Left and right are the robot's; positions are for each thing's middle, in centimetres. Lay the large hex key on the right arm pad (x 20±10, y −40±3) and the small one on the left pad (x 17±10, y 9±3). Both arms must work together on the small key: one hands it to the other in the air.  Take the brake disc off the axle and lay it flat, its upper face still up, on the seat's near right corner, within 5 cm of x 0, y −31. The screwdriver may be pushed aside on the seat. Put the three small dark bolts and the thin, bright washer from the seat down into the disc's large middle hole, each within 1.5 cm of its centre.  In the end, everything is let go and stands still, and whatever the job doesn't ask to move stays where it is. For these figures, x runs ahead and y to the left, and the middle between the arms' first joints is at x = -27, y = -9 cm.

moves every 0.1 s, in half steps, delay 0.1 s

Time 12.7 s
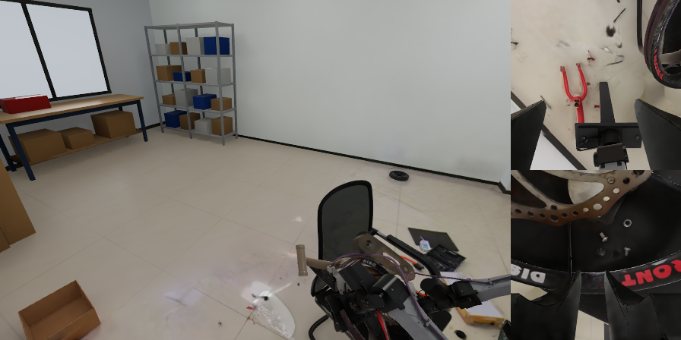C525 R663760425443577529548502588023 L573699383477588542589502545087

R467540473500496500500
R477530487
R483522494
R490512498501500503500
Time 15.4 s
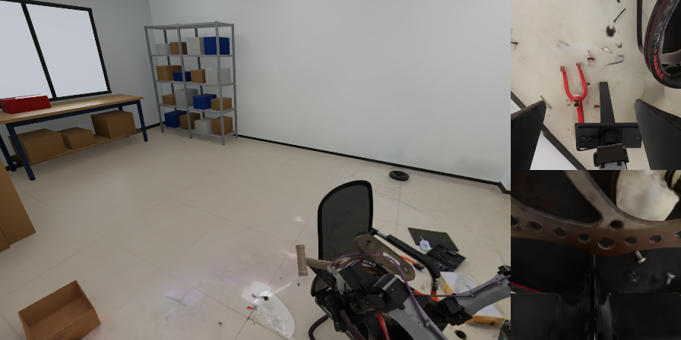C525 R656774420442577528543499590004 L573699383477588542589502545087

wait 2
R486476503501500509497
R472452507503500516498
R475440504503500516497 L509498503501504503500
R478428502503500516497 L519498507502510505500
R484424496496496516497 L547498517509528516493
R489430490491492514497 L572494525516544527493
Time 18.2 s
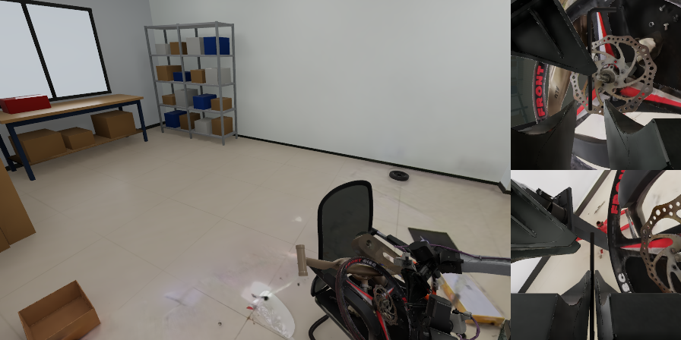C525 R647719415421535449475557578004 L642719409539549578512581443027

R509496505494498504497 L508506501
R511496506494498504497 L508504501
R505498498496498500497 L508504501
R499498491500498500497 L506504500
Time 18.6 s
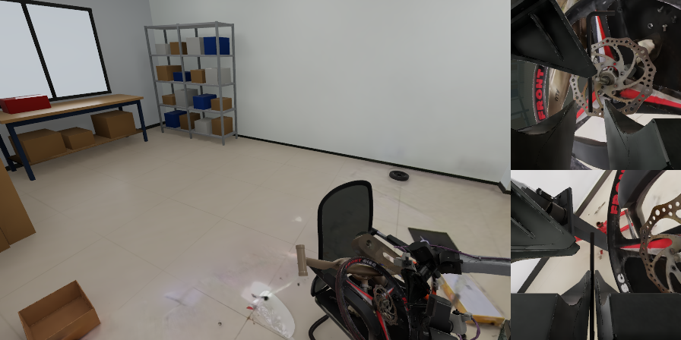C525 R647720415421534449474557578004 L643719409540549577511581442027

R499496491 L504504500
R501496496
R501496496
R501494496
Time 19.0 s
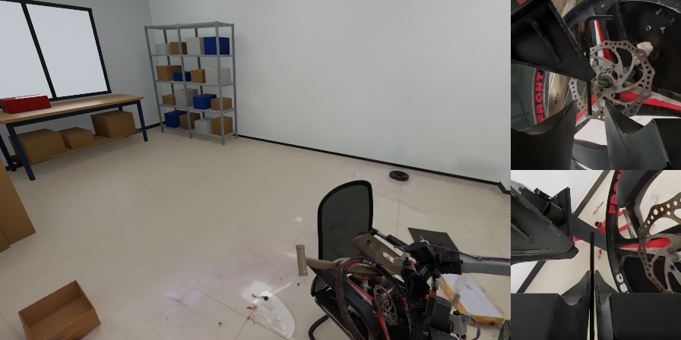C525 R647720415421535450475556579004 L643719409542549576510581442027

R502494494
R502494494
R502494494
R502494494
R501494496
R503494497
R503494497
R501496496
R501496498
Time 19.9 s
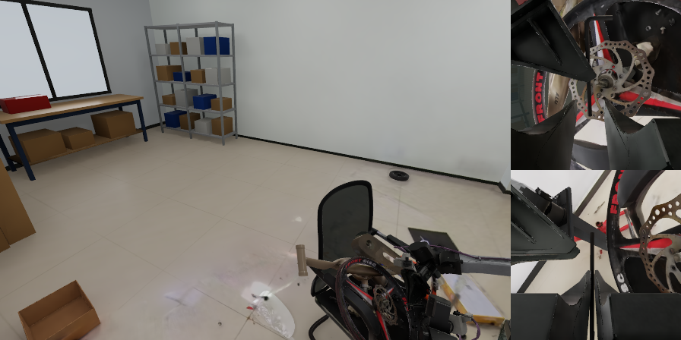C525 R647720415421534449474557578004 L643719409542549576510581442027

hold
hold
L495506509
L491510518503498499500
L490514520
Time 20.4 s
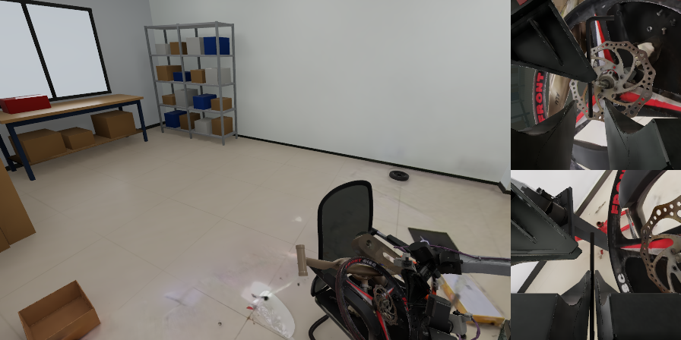C525 R647720415421534449474557578004 L643719410542549577510581443027

L489516517
L493510512
L495506509
L499504504
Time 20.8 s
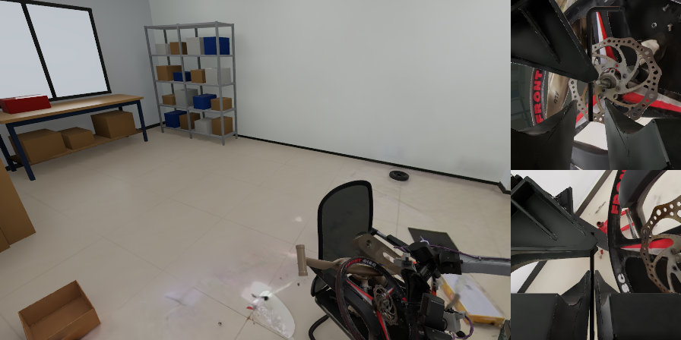C525 R647720415421534449474557578004 L642722413541548577511582443027

hold
hold
hold
hold
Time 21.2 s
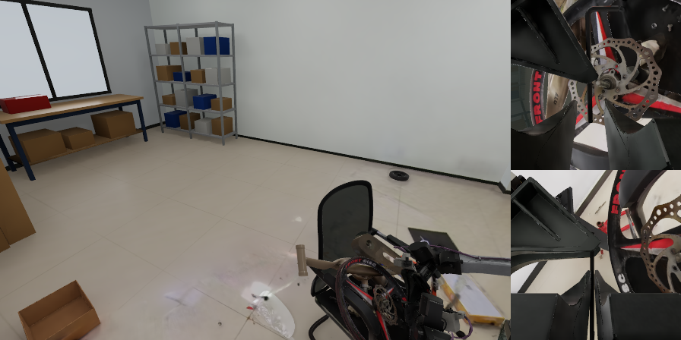C525 R647720415421534449474557578004 L642722413541548577511582443027

L499500502501500498474
L499500502501500498474
L500500500500500500490
hold
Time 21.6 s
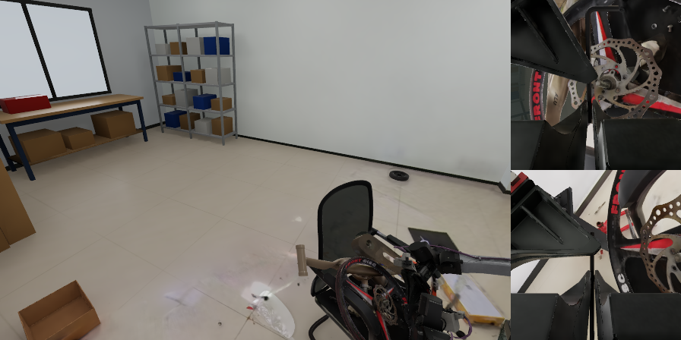C525 R647720415421534449474557578004 L642722413542548577511582443005

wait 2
R500498500500500500519
R500498500500500500519
R500498500500500500515
hold
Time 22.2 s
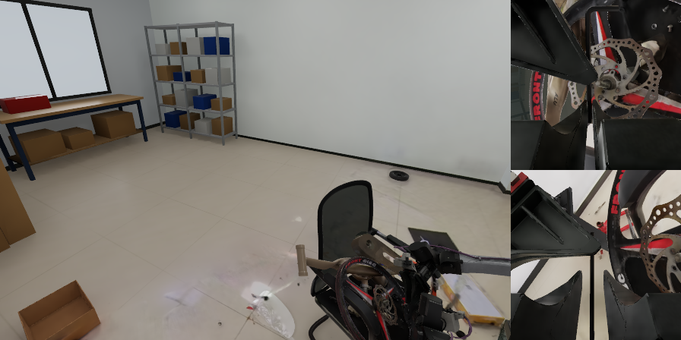C525 R647720415421534449474557578021 L642722413542548577511582443005

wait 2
R500484506500498504500
R500470513502496511500
R505456525504498512500 L499490497501498496496
R517452536505498510500 L498480493503498492496
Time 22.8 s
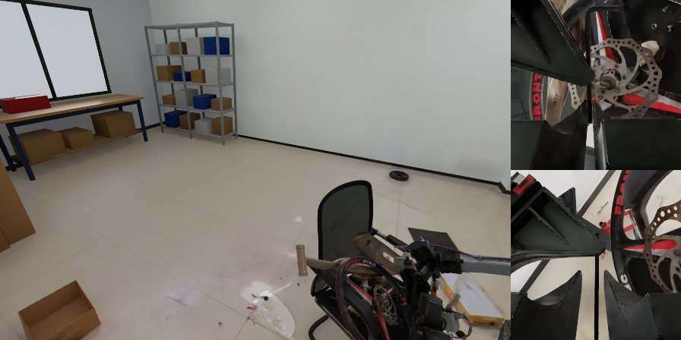C525 R647718414422533447472558577022 L642722413542548577511582443005

R523462543504502508500 L490478492502492490496
R522470538504500508500 L480478490501486485496
R519480530 L457488488498466478496
R513482528504500506500 L435500486496448471496
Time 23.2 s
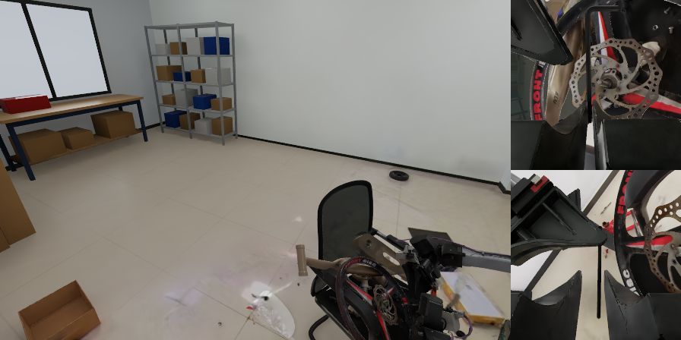C525 R651713418422532447473559576022 L641721413541546578515581444005

R507484528506502507500 L420514481490428458496
R505492525504502506500 L410520477486414446496
R504496525507502505500 L411498493488402434496
R502500524507502505500 L414480507489394426496
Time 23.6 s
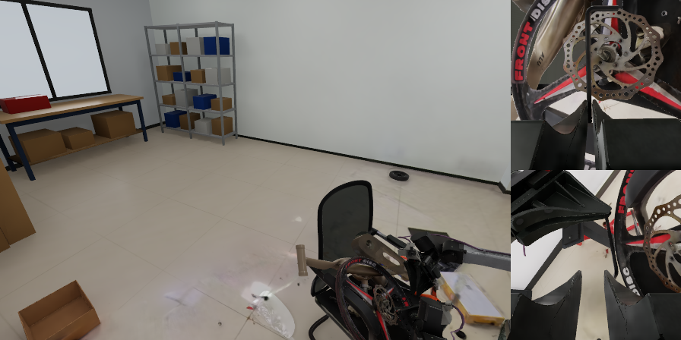C525 R653711420422532447472559576022 L631723410523545586546573450005

R495514526519504501500 L421468518491390422496
R488530526531506497500 L426452528498386418496
R490532528557508496500 L429454529502386420496
R493530531577508494500 L431462530501386423496
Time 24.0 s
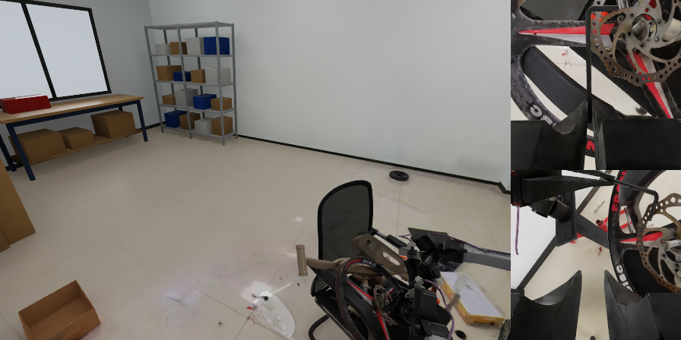C525 R653712421421536450473553580022 L621722411492553584586546479005

R495552526599506487500 L438472530502394430496
R494572528615504483500 L441478532505400436496
R494592523619504478507 L456488526504416444496
R495610526620506474507 L469492525504428448496
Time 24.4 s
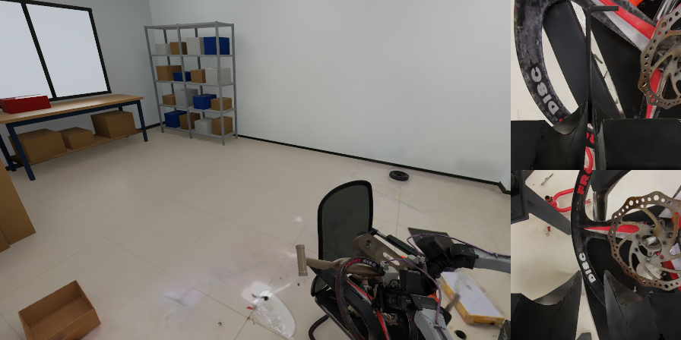C525 R651719417425560473472508596025 L611722415468568566594516530005

R495610530612508473505 L478494520506444460496
R497602531605508475500 L480494518507454469496
R498602535591508474500 L486496514506466477496
R498614535577508471500 L491496512506476483496
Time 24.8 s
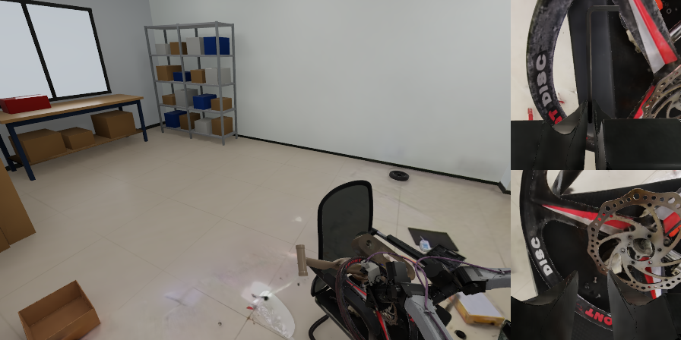C525 R647731414429571500468467589029 L608724417464574557586503551005

R500610534562510472500 L497496503509484488496
R506598530550508474500 L497494497509490493496
R506566530539506482500 L496496494507496498496
R503548527530506488500 L495500492504500501496
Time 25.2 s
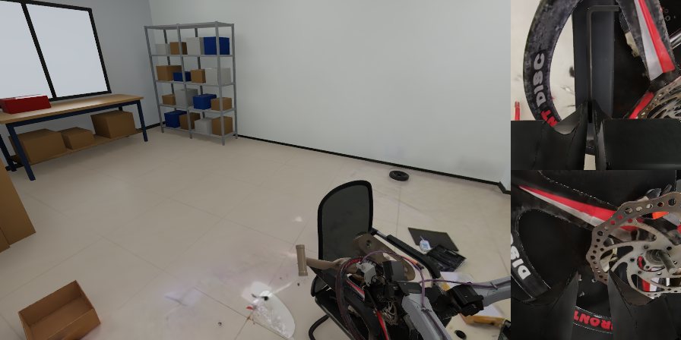C525 R645744414435574519464448577029 L608725418464575555583499556005

R505544525521506489500 L495498490
R507544522515506488500 L495494492
R509542521512504490500 L495488492
R511538517510504491500 L495486492
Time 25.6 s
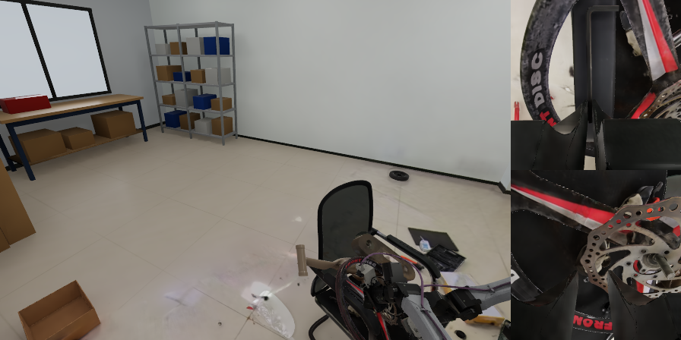C525 R644745415436572525464442573029 L608727418464575555583499556005

R512538515508504490500 L495500496502498501496
R512536515508504490500 L496514499496498500496
R512534515508504490500 L496514499
R510530512507504492500 L496512499
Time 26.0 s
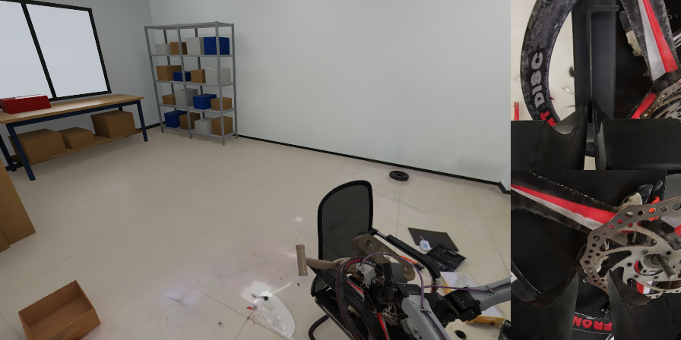C525 R644747416437573527464442573029 L608727418464575555583499556005

R507516509504502495500 L496512499
R502506505 L496512499
L496510499
L498508499
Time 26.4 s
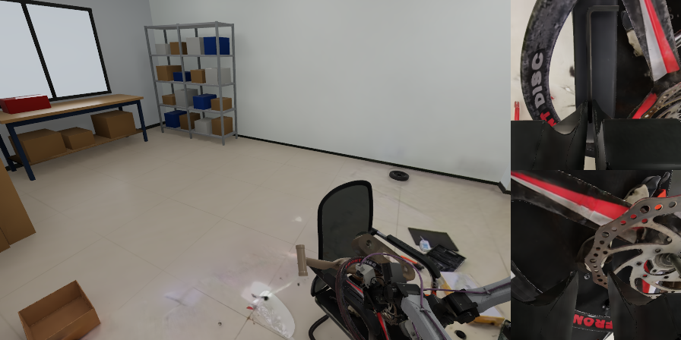C525 R645750417439574529463441571029 L607727418463575554582499557005

L499506497
hold
hold
hold
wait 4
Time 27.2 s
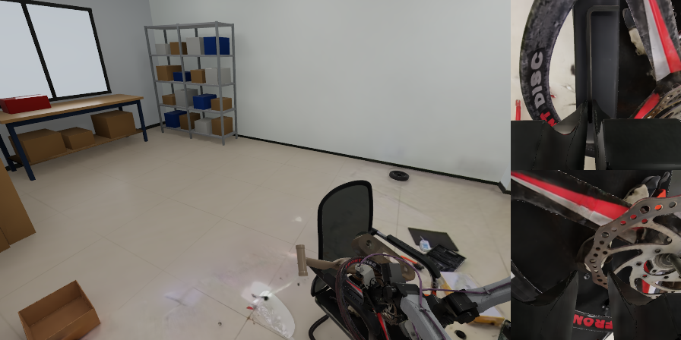C525 R645750417439574529463441571029 L607728417463576554582500557005

hold
L500498500502500501518
L500498500502500501518
L499496502502500501514
L499494502
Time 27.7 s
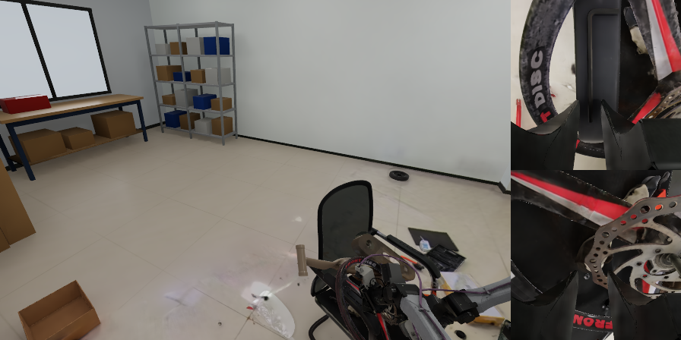C525 R645750417439574529463441571029 L607729417463576553582500557021

L499494502
L499494502
R500498500 L501484509507498498500
R501498503 L501472513510496497500
R496504505504502501500 L509452516511498498500
R491510507 L517432517514500497500
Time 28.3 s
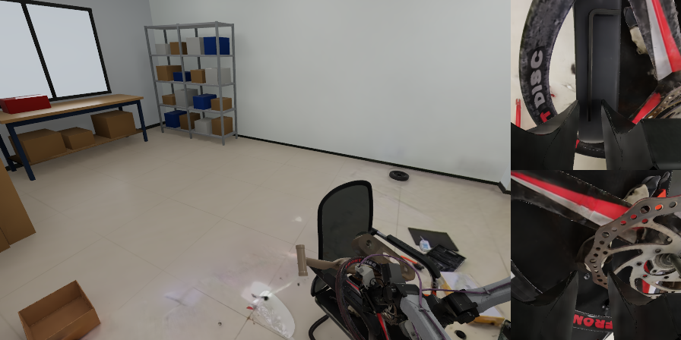C525 R645750417439573529463441571029 L607728417463576553582500557022

R491514507506502500500 L514432514510502497500
R494516511507502498500 L512446507505502498500
R494510511507502498500 L513438494507502498500
R496508511506504500500 L514422484511502498500
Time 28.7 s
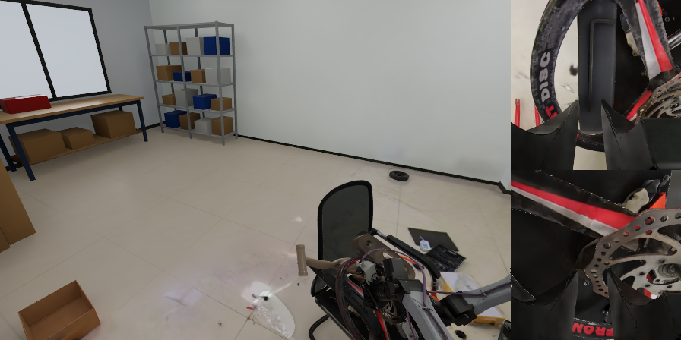C525 R643753417439573530463439570029 L607721416463576554582499557022

R495504509506504500500 L515424488513502499500
R497502508 L514426490516502497500
R500500506 L510450502511500500500
R499498504 L510474508504500500500
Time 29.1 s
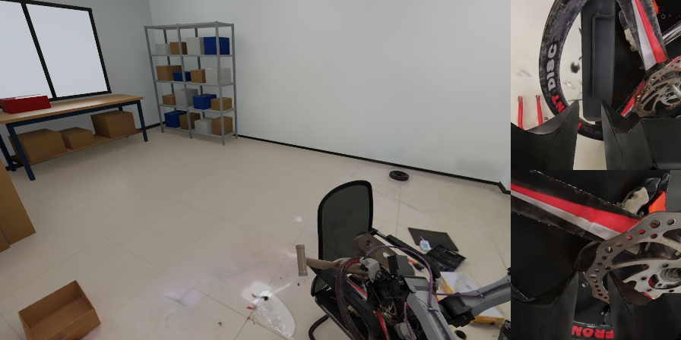C525 R642754418439572532464438570029 L608715414464576555582498557022

R499496504 L510480512
R499496504 L512480513
R499496504 L501494509500500500500
R499496504 L490506505497500503500
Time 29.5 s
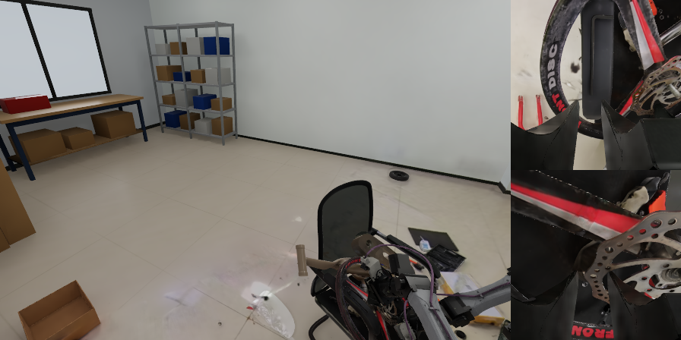C525 R642754419439572533464438570029 L609714414464576555582498557022

R497496503 L489506502
R497496501 L494506504
R497496501 L496506505
R497494501 L497506503
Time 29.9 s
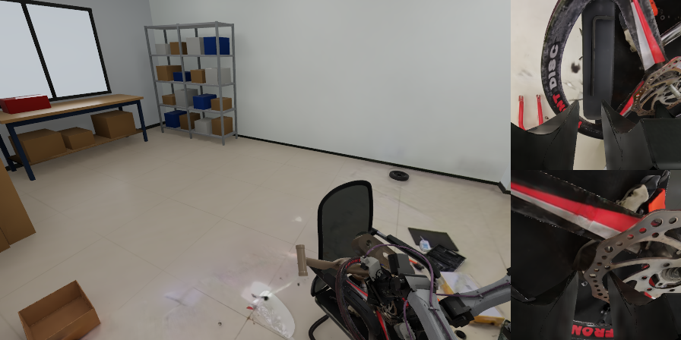C525 R643754419440572534464438570029 L608714414463576554582498557022

R496494499 L497506503
R496494499 L497506503
R496494499 L497506503
R496494499 L499504504
R496496499
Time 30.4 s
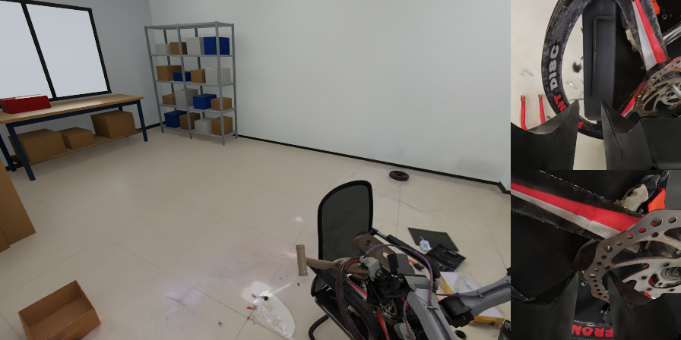C525 R643754419440572534464438569029 L608714414463576554582500557022

R496496499
R496496499
R498496499
R498496499
R498496499
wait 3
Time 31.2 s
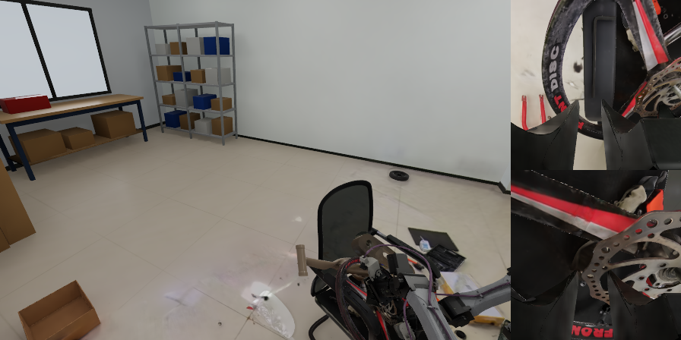C525 R642753419439572534465437569029 L608715414463576553582500557022

hold
R500500500500500500471
R500500500500498500471
R501500498498498499481
R499502497498498499481
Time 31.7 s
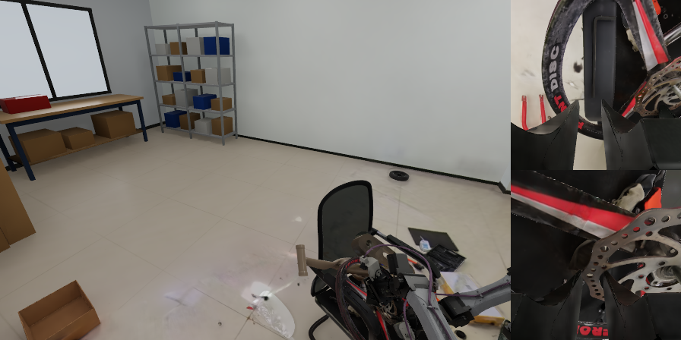C525 R642753419439571535465437569020 L608715414463576553582500557022

R499502497497498501481
R499484497498498506490
R497466497498498510490
R497462497498498510490
R495458496498498512490
R498452495500498513490
R502452494500498511490
R507446492500498511490
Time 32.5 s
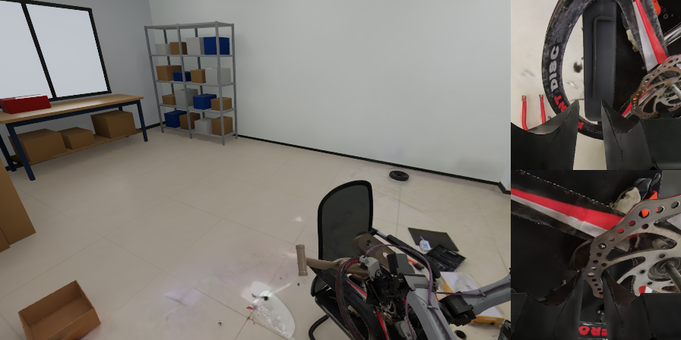C525 R642750419437570533466437570019 L608715414463576553582500557022

R511442487500496511490
R514438484500496511490
R521438482501496509490
R523444483502496507490
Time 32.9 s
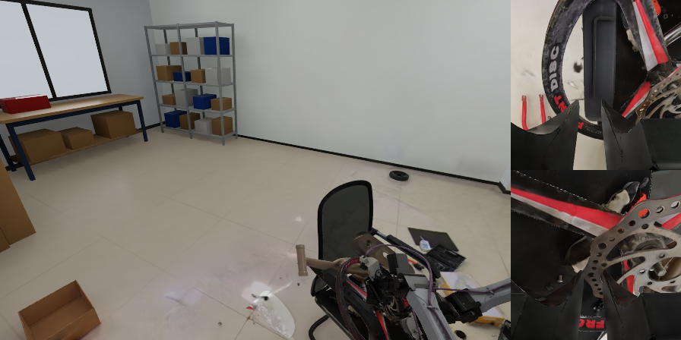C525 R643744417434568532467436569019 L608715414463576553582500557022

R523448485502496507490
R519458488
R518466492
R513474494
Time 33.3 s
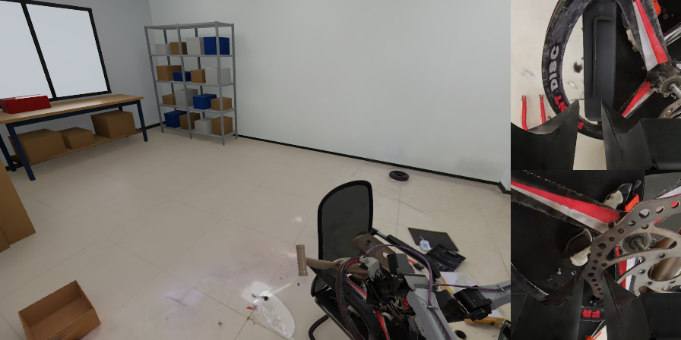C525 R646738415432567531467435568019 L608715414463576553582500557022

R510478497
R503496499502500501490
R498512499501500498490
R498510499
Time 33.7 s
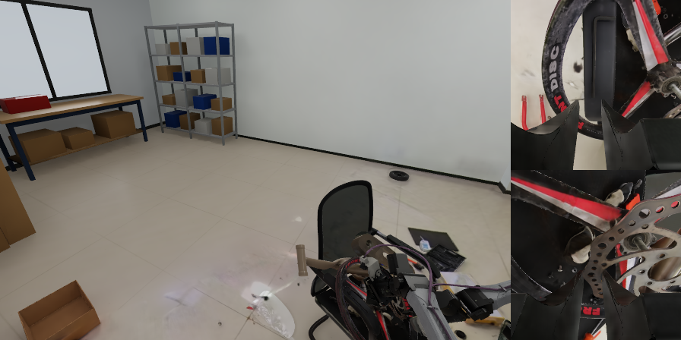C525 R647738414433567530466435568018 L608715414463576553582500557022

R498510499
R498508499
R498506499
R498506499
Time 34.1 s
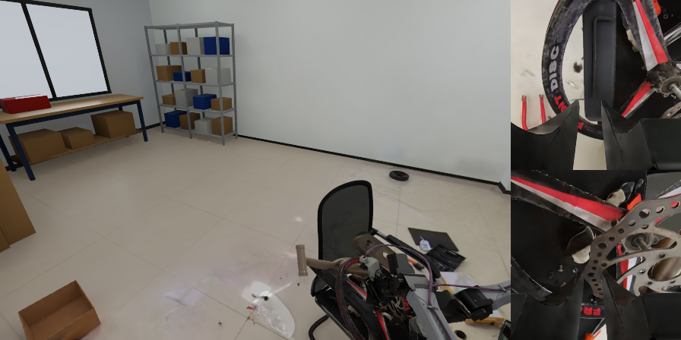C525 R647738414433568530466435568018 L608715414463576553582500557022

R498504499
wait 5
R503488503499500504490
R504474508495500509490
R518480509495498507490
R533484510493498506490
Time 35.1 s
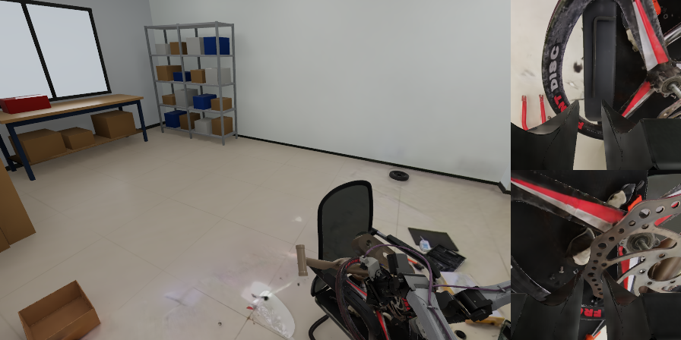C525 R646738414433568530465436568018 L608715414463576553582500557022

R571510516494500500490
R601538520494502493490
R628566511488506485490
R637580500485508482490
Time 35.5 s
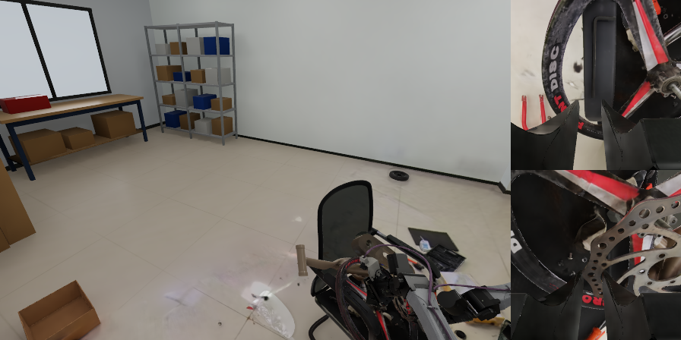C525 R660744415435571527463439570018 L608715414463576553582500557022

R638584479484506479490
R640590462481504476490
R636590455479502475490
R634592449480502473490
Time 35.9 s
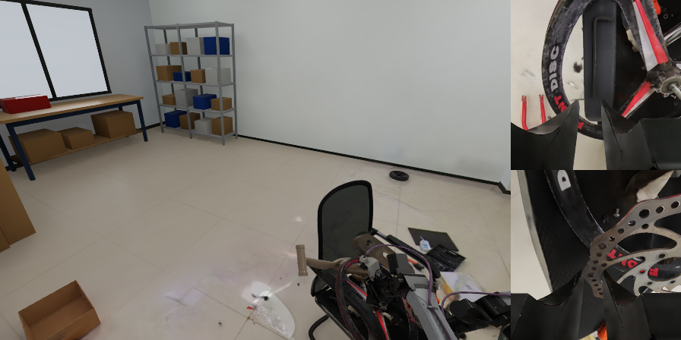C525 R679756412444580524457448574018 L608715414463576553582500557022

R631592451480500469490
R630592454479498464490
R617580479480496461490
R603568500482492461490
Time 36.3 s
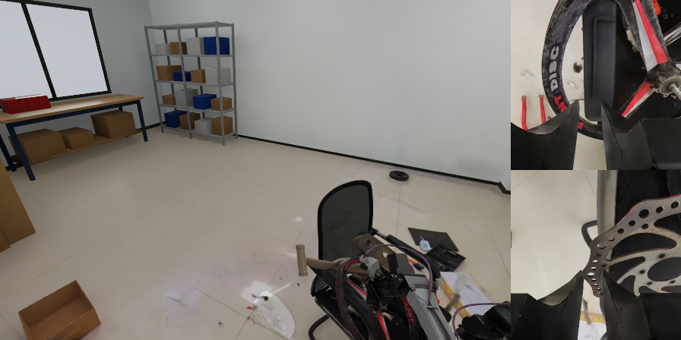C525 R700770405460590515447464576018 L608715415463576554582500557022

R566544535483494466490
R542528565485496467490
R522510585486498469490
R497490595486496480490
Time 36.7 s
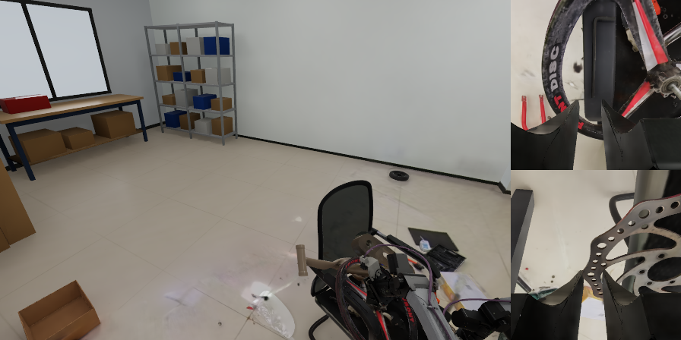C525 R712778414483598508444484582018 L608715415463576554582500557022

R481482587491494490490
R484486573491492495490
R490492550493492495490
R494494538493494495490
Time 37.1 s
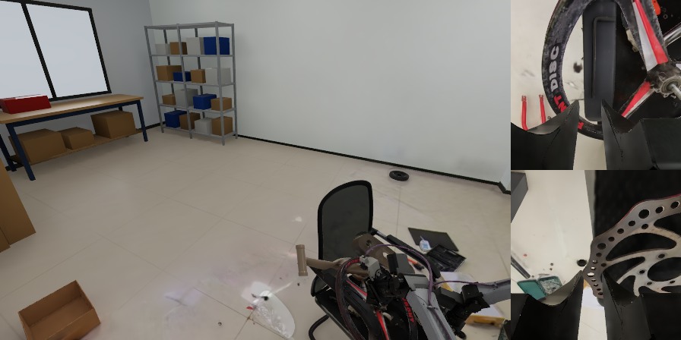C525 R708776427487599505445488583018 L608715415463576554582500557022

R492498527494496498490
R490502520497498501490
R493504512
R495504507
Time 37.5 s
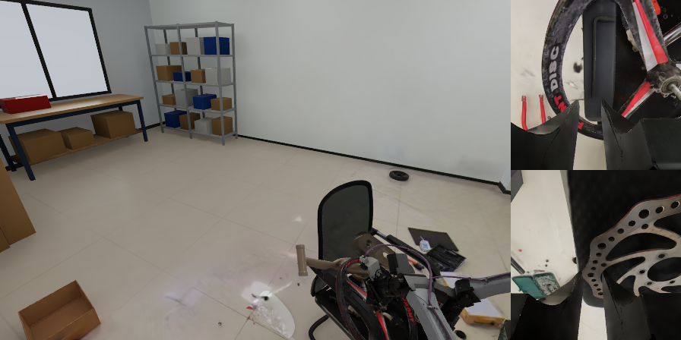C525 R707777431489599504442491581018 L608715415463576554582500557022

R500502513500502500490
R502500518503504499490
R502496518
R501494520504504501490
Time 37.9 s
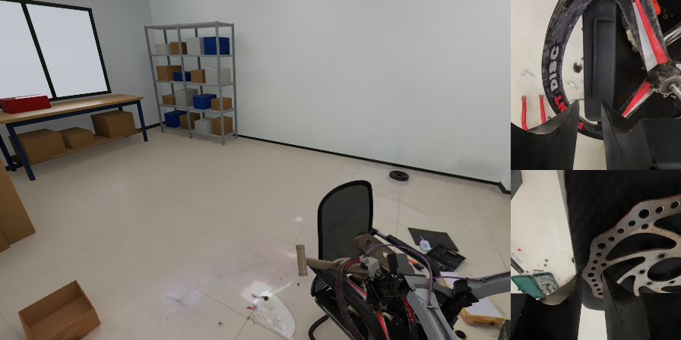C525 R707778432490599504442491581018 L608715415463576554582500557022

R509500505501502498490
R517508489498498495490
R517508489498498495490
R516508491
R518508492
R518508492
R518508492
R518508492
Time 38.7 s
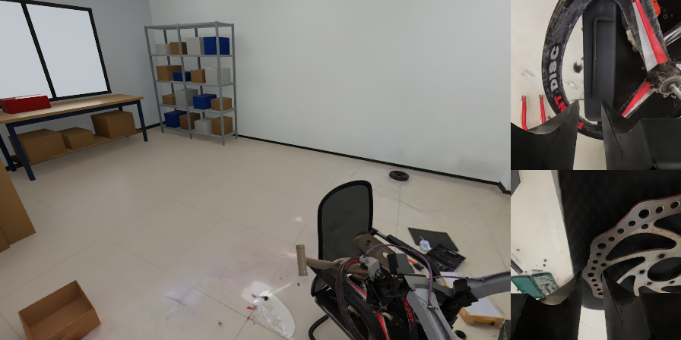C525 R707778432490599504442491581018 L608714415463576554582500557022

R514506492
R510502497
R505500498
hold
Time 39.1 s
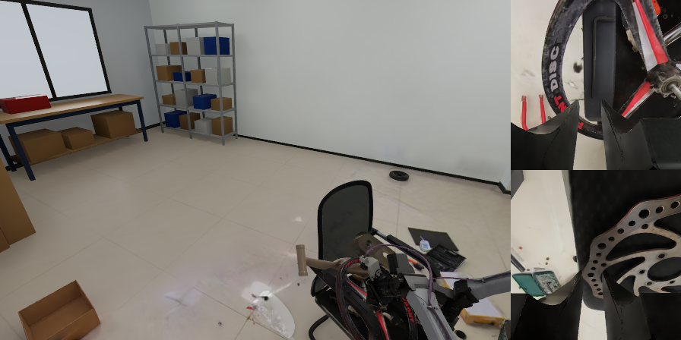C525 R708779431492600504442492581018 L608714415463576554582500557022

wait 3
R500498500502500501514
R500500500500500500512
R500498500500500500510
hold
hold
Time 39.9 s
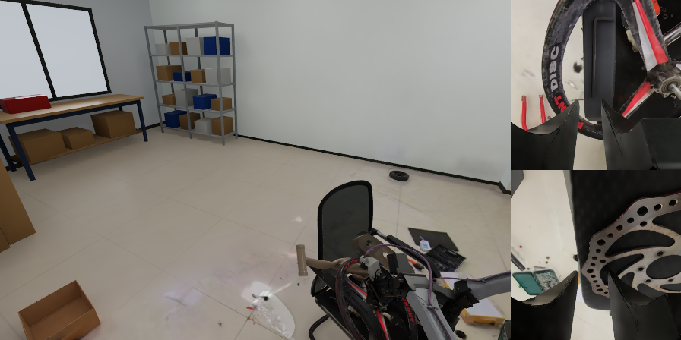C525 R709779431492600504442492581030 L608714415463576554582500557022

hold
R490488511504502506500 L504500500501498498500
R481478523507504511500 L508500501503498499500
R481468523507504511500 L521504501
R484460520505504508500 L533508502504498500500
R488458515502504505500 L570534507504504500500
